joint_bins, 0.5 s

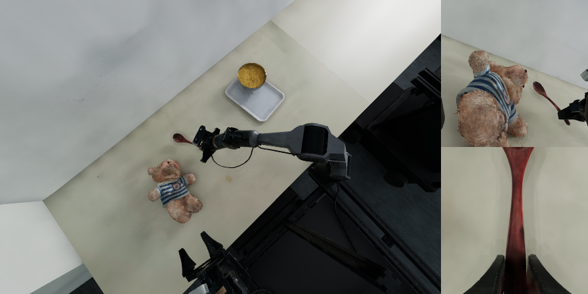R joints 38 127 -89 13 21 2, 441 25 41, 40 37 -84, 41 -89 -19, 14. L joints -1 -3 -1 -23 14 -3, 186 273 217, 98 -11 -13, -5 -91 42, 99. Camera 259 83 826, 16 -15 -98, -69 -73 0

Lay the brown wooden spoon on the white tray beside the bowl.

109 105 170 165 114 85 0 128 128 128 128 128 128 255
